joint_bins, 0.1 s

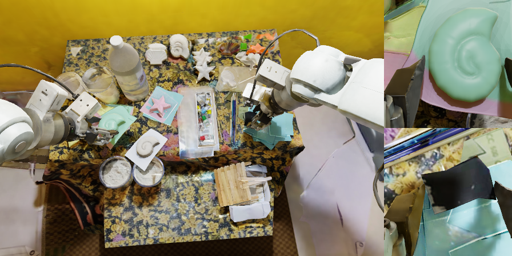R joints 47 56 -100 80 77 -42 -28, 575 -161 169, 13 19 -97, 87 -50 2, 53. L joints -65 -38 117 -96 -98 31 11, 556 247 228, 34 -29 -89, -65 -76 0, 62. Camera 294 35 858, 36 -2 -93, -7 -100 0

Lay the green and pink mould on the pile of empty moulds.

131 128 122 130 145 129 140 117 130 129 128 134 125 129 128 122
